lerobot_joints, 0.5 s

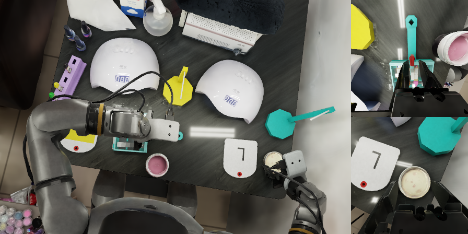R joints 17 -63 -4 15 31 16 47, 189 -358 16, 46 21 -86, 42 -91 0, 64. L joints -78 41 -79 -19 -74 71 -4, 210 21 46, 1 -24 -97, -100 -9 1, 20. Camera 146 30 859, 15 -9 -99, 17 -98 11
{"right_j1.pos": 16.7, "right_j2.pos": -62.7, "right_j3.pos": -4.1, "right_j4.pos": 15.4, "right_j5.pos": 30.6, "right_j6.pos": 16.2, "right_j7.pos": 46.7, "right_grip.pos": 79, "left_j1.pos": -78.3, "left_j2.pos": 41.0, "left_j3.pos": -79.2, "left_j4.pos": -19.2, "left_j5.pos": -74.5, "left_j6.pos": 70.8, "left_j7.pos": -3.7, "left_grip.pos": 24}

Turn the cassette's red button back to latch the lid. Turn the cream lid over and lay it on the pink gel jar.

{"right_j1.pos": 16.7, "right_j2.pos": -62.7, "right_j3.pos": -4.1, "right_j4.pos": 15.4, "right_j5.pos": 30.6, "right_j6.pos": 16.2, "right_j7.pos": 46.7, "right_grip.pos": 70, "left_j1.pos": -80.1, "left_j2.pos": 42.0, "left_j3.pos": -77.4, "left_j4.pos": -20.2, "left_j5.pos": -76.6, "left_j6.pos": 72.0, "left_j7.pos": -3.3, "left_grip.pos": 24}
